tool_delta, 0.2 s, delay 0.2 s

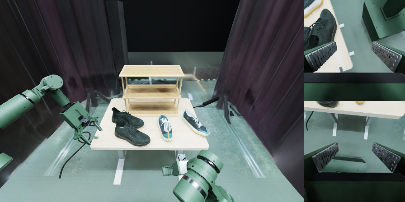R 114 603 314, -6 91 41, 99 2 10, 85. L -309 574 484, 41 91 -8, -35 8 -94, 85. Base. Camera 750, 0 56 83, 100 0 0

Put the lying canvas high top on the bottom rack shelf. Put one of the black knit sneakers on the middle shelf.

R500500500500500500500 L500500500500500500500 B520502499
